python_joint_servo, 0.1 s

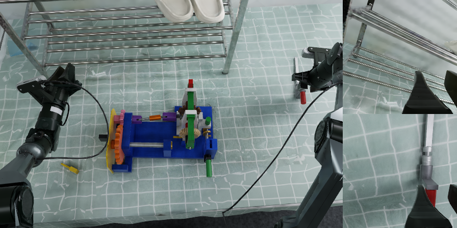R joints -21 127 -110 5 69 -13, 456 -464 71, 14 -1 -99, -17 -99 -1, 35. L joints 6 94 -43 15 -48 -43, 473 283 211, 99 -12 -7, -8 -90 44, 32. Camera -8 -1 899, 43 -1 -90, -5 -100 -1
right.servo_j([-0.371, 2.218, -1.925, 0.093, 1.203, -0.229])
right.gripper.move(0.035)
left.servo_j([0.103, 1.637, -0.747, 0.264, -0.843, -0.744])
left.gripper.move(0.032)

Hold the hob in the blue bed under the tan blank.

right.gripper.move(0.036)
left.servo_j([0.034, 1.722, -0.821, -0.101, -0.917, -0.476])
left.gripper.move(0.037)
